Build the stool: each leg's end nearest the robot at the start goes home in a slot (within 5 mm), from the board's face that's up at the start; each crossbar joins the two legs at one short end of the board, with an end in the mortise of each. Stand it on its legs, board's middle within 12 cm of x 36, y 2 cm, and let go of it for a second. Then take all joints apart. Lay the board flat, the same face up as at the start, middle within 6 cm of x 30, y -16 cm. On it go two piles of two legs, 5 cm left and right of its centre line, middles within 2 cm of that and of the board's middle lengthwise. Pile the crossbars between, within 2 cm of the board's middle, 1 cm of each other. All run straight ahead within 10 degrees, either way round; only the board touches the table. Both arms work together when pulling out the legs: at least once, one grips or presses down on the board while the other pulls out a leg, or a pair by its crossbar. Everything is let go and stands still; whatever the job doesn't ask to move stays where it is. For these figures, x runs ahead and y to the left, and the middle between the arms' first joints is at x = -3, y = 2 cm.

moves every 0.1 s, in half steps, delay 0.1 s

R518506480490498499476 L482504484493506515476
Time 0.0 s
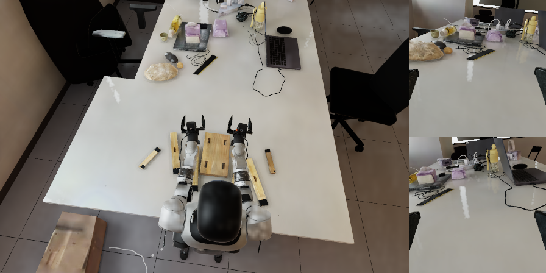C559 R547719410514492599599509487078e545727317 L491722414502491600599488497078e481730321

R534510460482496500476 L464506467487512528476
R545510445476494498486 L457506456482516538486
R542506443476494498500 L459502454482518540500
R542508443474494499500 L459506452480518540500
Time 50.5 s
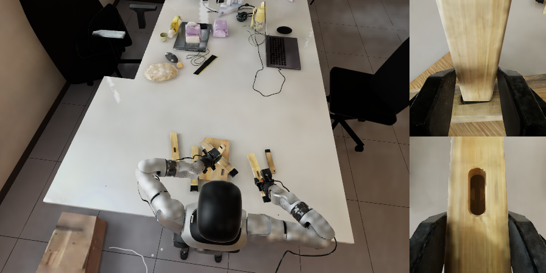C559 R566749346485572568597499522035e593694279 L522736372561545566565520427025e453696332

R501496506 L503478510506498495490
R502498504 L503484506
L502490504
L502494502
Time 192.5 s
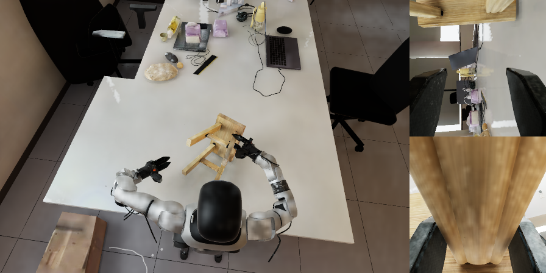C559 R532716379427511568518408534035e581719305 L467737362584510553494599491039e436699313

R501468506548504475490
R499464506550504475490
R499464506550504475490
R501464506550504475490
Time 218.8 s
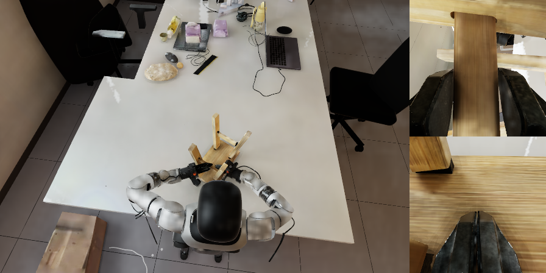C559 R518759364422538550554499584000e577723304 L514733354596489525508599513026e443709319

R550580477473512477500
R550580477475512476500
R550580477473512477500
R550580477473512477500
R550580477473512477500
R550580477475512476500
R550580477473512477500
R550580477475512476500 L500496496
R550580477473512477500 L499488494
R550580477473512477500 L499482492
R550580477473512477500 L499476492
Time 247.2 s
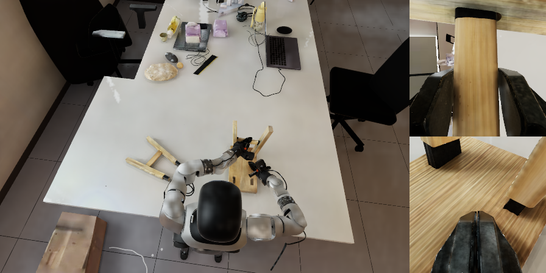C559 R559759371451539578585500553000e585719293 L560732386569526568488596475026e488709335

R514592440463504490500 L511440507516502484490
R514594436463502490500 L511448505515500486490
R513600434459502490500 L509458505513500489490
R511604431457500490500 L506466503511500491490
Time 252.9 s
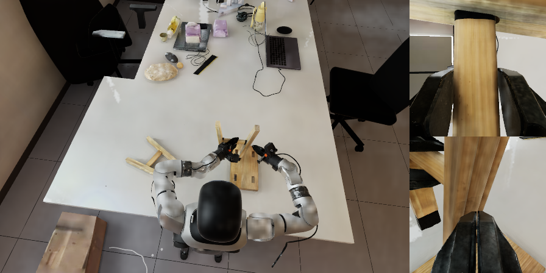C559 R557724374435525572575502567000e591706294 L543722380571515568495598483025e467708335

R517502494 L498492502
R510498499 L498494502
R508498499 L500496502
R506500501
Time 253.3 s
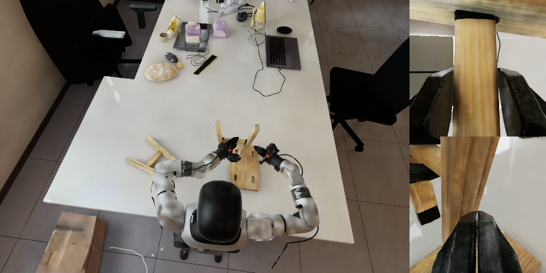C559 R559724373435525572575501567000e591706293 L543722380571514569496599484025e467708335

R506500501
R506502499
R504500500
hold
hold
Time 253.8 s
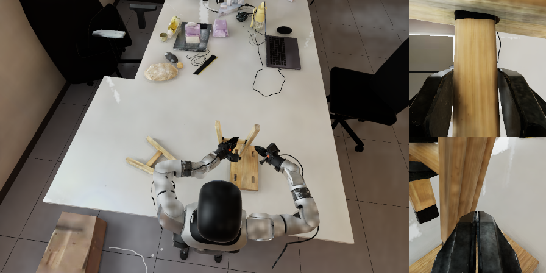C559 R560724373436526572575501566000e591706293 L542721381571514569496599484025e466708335

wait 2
R517500490500500500540 L484508500505500514490
R534500478500500500540 L468516501513500529490
R532500481502500502540 L460524498516502541490
R517494492502500504528 L457526496517502545490
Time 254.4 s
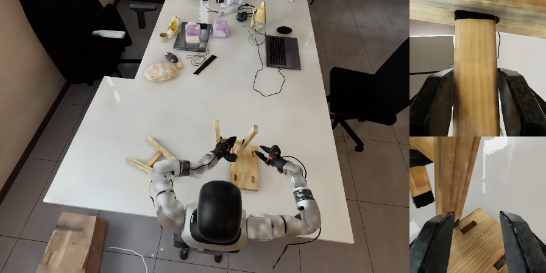C559 R563725371436527572575500566037e592705291 L539723381570517570487598489025e464705335

R504492500502500504515 L457522496517504545490
R500496500500500502506 L454520499517504545490
L452518501516504543490
L454520501514506543490
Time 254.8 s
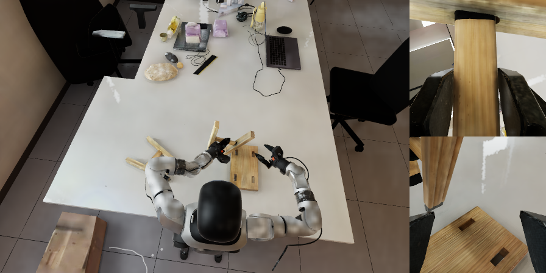C559 R565724370436526572575499566058e592705291 L531725381566527571462593500025e460699335

R496498500498498500500 L452520501514506543490
R494498499496496498500 L450522503515506545490
R484500498489492489500 L450528501513506545490
R475504494482488482500 L448530503513506545490
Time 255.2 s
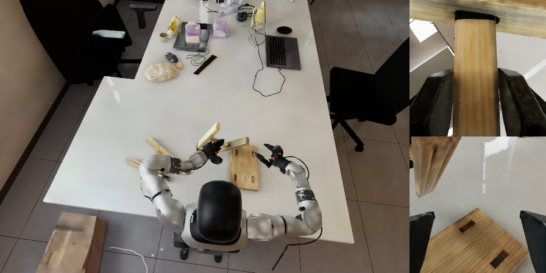C559 R564723370435527571574499567058e592704291 L524727381561536570441580510025e457693334

R467504491477482474500 L446534504510508543490
R465510490475480468500 L444534506510508543490
R465514488470480465500 L444536506510510543490
R467518487468480465500 L442538506511510545490
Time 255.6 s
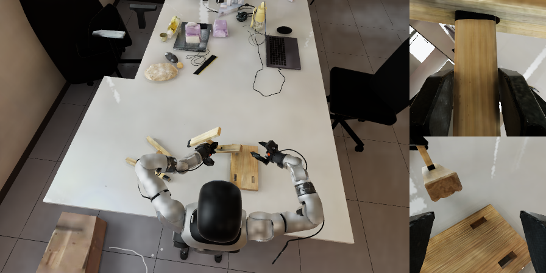C559 R556721370433546559564495577058e592698297 L516733380556546568423560522025e454688332

R471520487468482465500 L439542508511510545490
R471520487470482465500 L439544508511512545490
R473518489470482465500 L437554509509512545490
R471516489470482463500 L435560511508512543490
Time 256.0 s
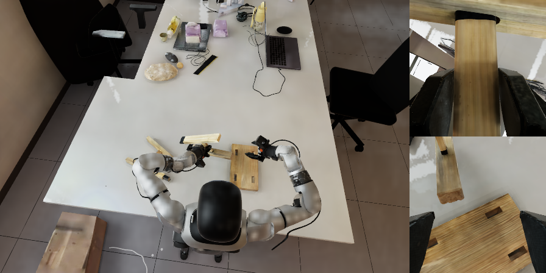C559 R550720368436564544553496584058e589694305 L509739380551554566415541532025e453686331

R465518492470486467500 L441564510508512539490
R457514494475488470500 L447564510508510535490
R446512500482496480500 L458556506505506526490e498524502
R434506505490498485500 L468542505502500516490e498524500
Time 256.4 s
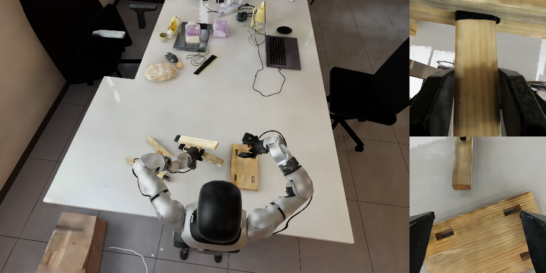C559 R541720366444579526542500591058e583689315 L502749381545562564412521542025e453687332

R434504507495502490500 L477528506501498508490
R460500506497502494500 L483510512503496506490
R466498505 L487512507500496504490
R467494507 L486514503498494504490
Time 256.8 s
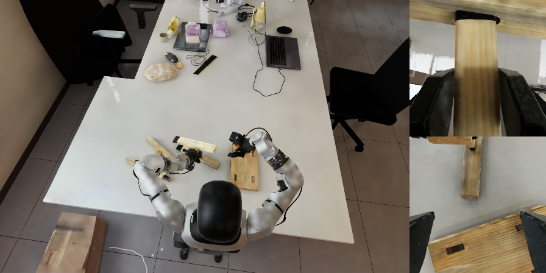C559 R532721367448582523542501591058e576688322 L500753381544563564412517544025e453690332

R458494506 L486514501498494504490
R469494507 L484516500498494504490
R473494507 L484518498496494504490
R477496506 L484518498496496504490
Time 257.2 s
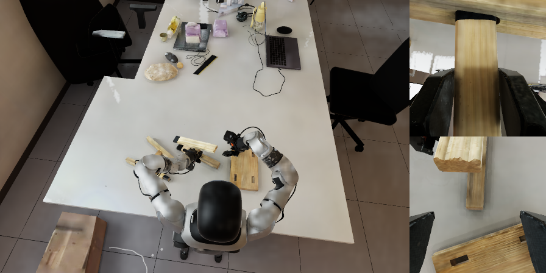C559 R526721367448582523542501591058e573688325 L500753381544563564412517544025e453690332

R480496504 L483520496494496505490
R480496504 L481520496494496505490
R480494504 L481522496494494505490
R480494504 L481524496495494507490
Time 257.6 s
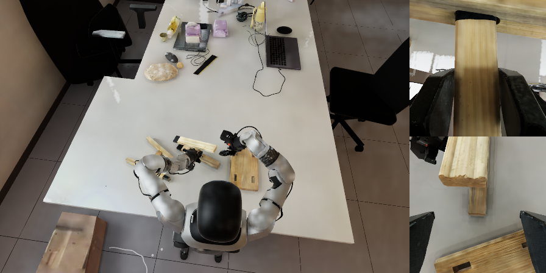C559 R522720368448582523542501591058e570688326 L500753381544562564412517544025e454690332

R486496503 L481522496495494507490
R492496503 L481522494495494507490
R496496504 L481522494494494505490
R496498502 L481522494494494505490
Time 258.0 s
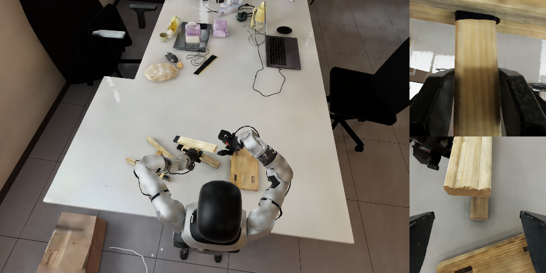C559 R521720368448582523543501590058e569688327 L500753382544562565412517544025e454690332

R496498502 L483522494495496507490
R496498502 L483522494495496507490
L483522494495496507490
L483522494495496507490
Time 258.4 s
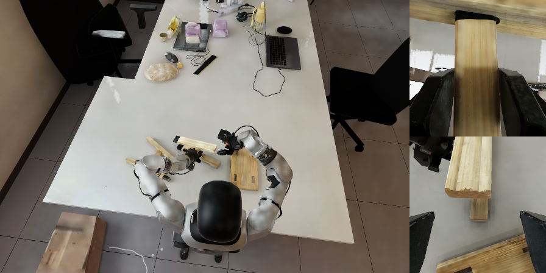C559 R520720368448582524543501590058e568688327 L500753382544562565412517544025e454690332

L483522494493496507490
L483522494493496507490
L483522492493496507490
R475514511502500502500 L483520494495496507490
R450528521503502506500 L483520494495496507490
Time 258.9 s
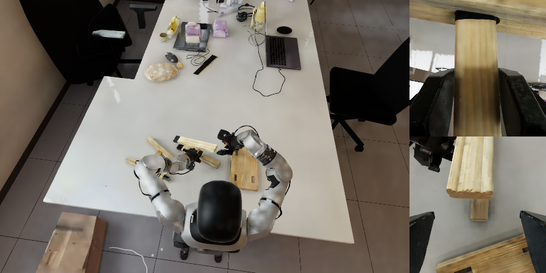C559 R520720368449582524543501590058e567689328 L500753382544562565412517544025e454690332

R436534527505502508500 L483520494495496507490
R451530531505504506500 L483520492495496507490
R458526526504504504500 L483520492495496507490
R466524522 L483520492493496507490
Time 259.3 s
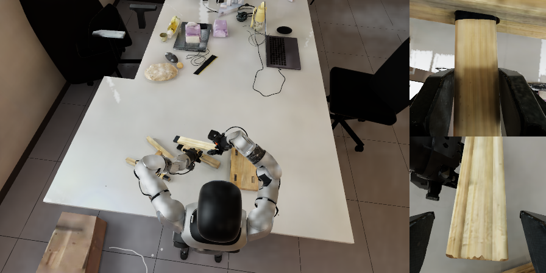C559 R509726372446580524542501591058e560693330 L500753382544562565412517544025e454690332

R475520515502502502500 L481522494493496507490
R481518514 L483520494494496505490
R485516512 L485518493495498507490
R487514509 L483518494495496507490
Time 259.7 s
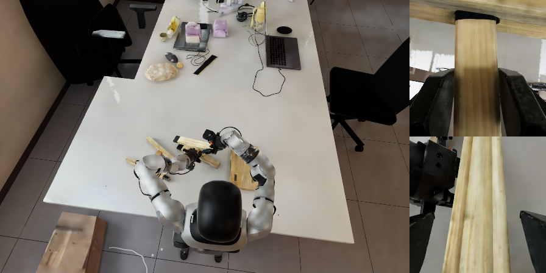C559 R504729375445580526543501590058e556695332 L500753382544562565412517544025e454690332

R491512509 L483520494495496507490
R489512507 L485518493494496505490
R489512507 L483518494495496507490
R486510505 L483518494495496507490
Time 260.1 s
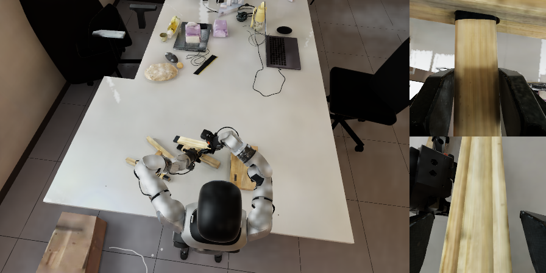C559 R502731376445580526544501590058e553695332 L500753382544562565412517544025e454690332

R492506505 L483520494495496507490
R494502503 L483520494494496505490
R494500499 L485518493494496505490
R494500499 L485518493494498505490
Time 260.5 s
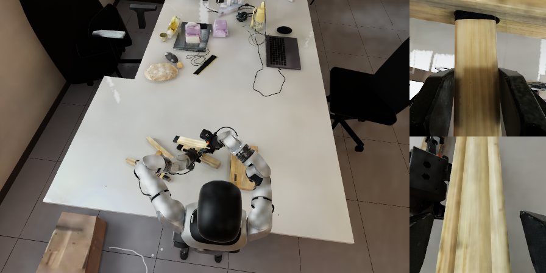C559 R502732377446580527545501589058e552696332 L500753382544561565412517544025e454690332

R494500497 L485518491495498507490
R494500499 L485518493495498507490
R494500497 L485520491495496507490
R496500498 L483518494494496505490
R496500498 L485518493494496505490
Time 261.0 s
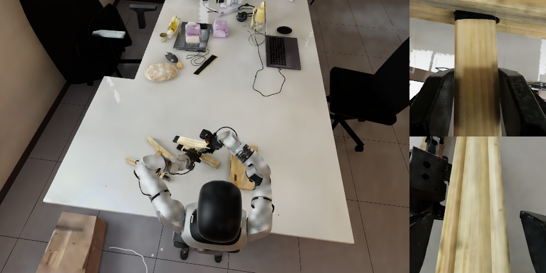C559 R502732377446580527545500590058e552696332 L500753382544561565412517544025e454691332

R496500498500498502460 L485520491493496507490
R496500498500498502460 L485518491493496507490
R498500498500500500460 L485518491495498507490
R500502498498500500466 L487518491494498505490
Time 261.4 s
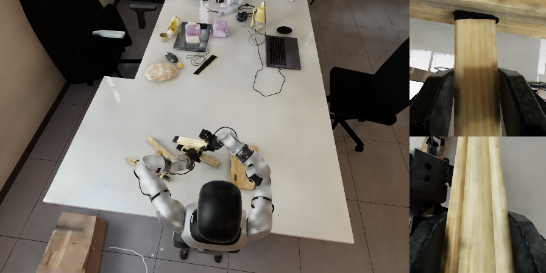C559 R501732377446579527544499590035e552696332 L500753382544561566412517543025e454691332

R500502498498500500467 L485518493494498505490
R500500498498500500467 L485518491492498505490
L487518491492498505490
L487518491494498505490
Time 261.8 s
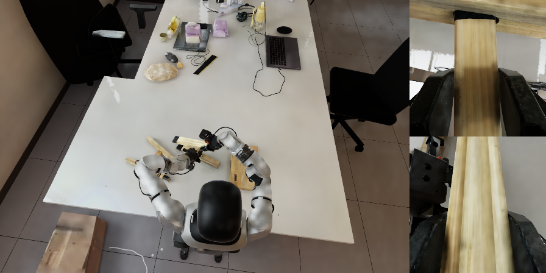C559 R501732377446579527544499590035e552696332 L500753382544561566412517544025e454691332

R500496498 L487518491495498507490
R500492500 L487518491495498507490
R498486500 L485518491492498505490
R498478500 L485518491492498505490
R496466502 L487520491492498505490
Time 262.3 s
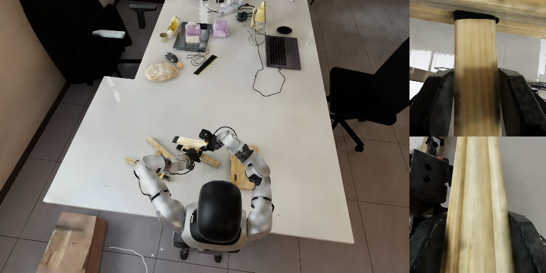C559 R501732377447580527544500590035e551695332 L500753382544561565412517544025e454691332

R492456503 L485518491495498507490
R488442505 L483518494495496507490
R485430508505496506490 L483518494495496507490
R495458507 L483518494495496507490
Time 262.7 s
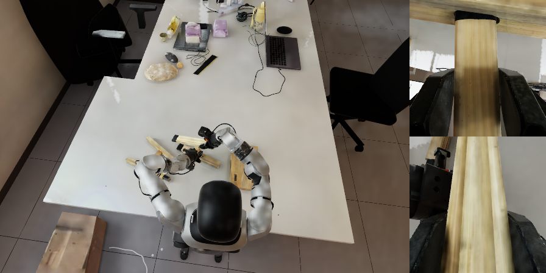C559 R500725377446580526543500590035e550691332 L500753382545562565412517544025e454690332

R507486507 L483518494495496507490
R511496507 L483518494495496507490
R509496507 L483518494495496507490
R509496507 L483518494494496505490
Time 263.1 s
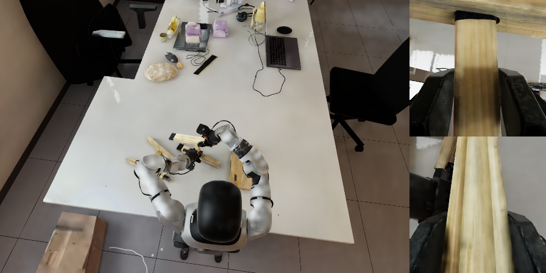C559 R499722377445580525542501591035e548688332 L500753382545562565412517544025e454690332

R509496507 L483518494494496505490
R507496505 L483518494495496507490
R504496504 L483518494495496507490
R502498504 L483518494495496507490
L483518494494496505490
